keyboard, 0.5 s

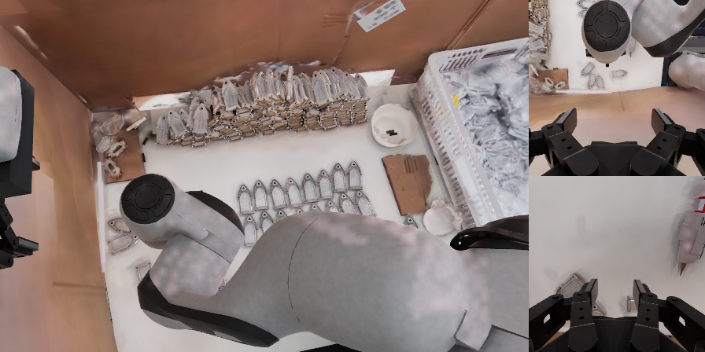R -195 793 128, -14 99 0, 25 4 -97, 41. L -253 390 98, -1 100 -4, 19 -4 -98, 85. Camera 901, 0 95 32, 100 0 0

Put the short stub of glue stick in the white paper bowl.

R> a70 f41 s34 k1 j1
